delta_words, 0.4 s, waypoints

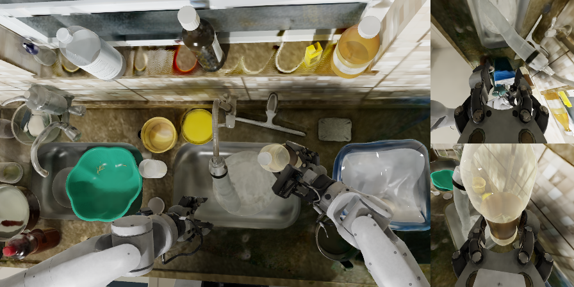R -2 993 60, -71 37 60, 55 -24 80, 72. L -190 977 -72, 37 91 20, -3 -20 98, 49. Camera 1290, -16 98 9, 99 16 0

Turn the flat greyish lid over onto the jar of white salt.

R left 21 up 130 away 88 cw 21 tipleft 10 close 40 L left 108 down 115 near 5 tipnear 9 ccw 15 tipleft 9 open 2
